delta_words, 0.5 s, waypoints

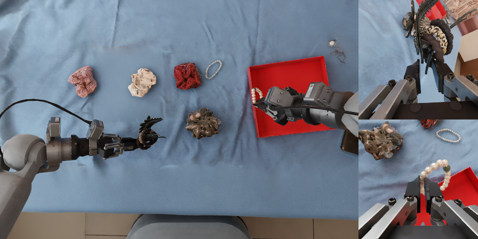R 189 710 83, -44 88 17, 38 1 92, 9. L -150 752 -31, 90 44 4, 41 -78 -47, 16. Camera 855, -4 100 5, 100 4 0

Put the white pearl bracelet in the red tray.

R right 110 down 50 away 60 tipnear 2 cw 2 tipright 6 close 9 L right 1 tipaway 0 close 16
